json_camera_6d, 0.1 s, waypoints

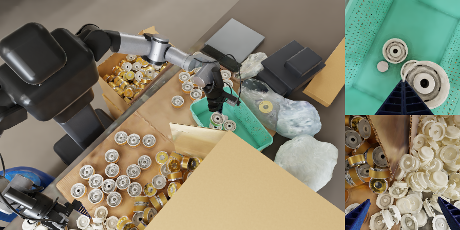R -353 445 981, 70 60 38, -45 79 -42, 103. L 246 -11 1283, 38 63 68, -54 74 -39, 2. Camera 1288, 0 -45 -89
{"right": {"position": [-0.353, 0.445, 0.981], "rotation": [0.547, -0.122, -0.828, -0.453, 0.789, -0.416], "gripper": 0.103}, "left": {"position": [0.246, -0.011, 1.283], "rotation": [0.747, 0.220, -0.628, -0.545, 0.744, -0.387], "gripper": 0.002}}

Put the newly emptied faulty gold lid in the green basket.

{"right": {"position": [-0.353, 0.445, 0.981], "rotation": [0.547, -0.122, -0.828, -0.453, 0.789, -0.416], "gripper": 0.103}, "left": {"position": [0.249, -0.010, 1.291], "rotation": [0.753, 0.213, -0.623, -0.534, 0.751, -0.388], "gripper": 0.000}}
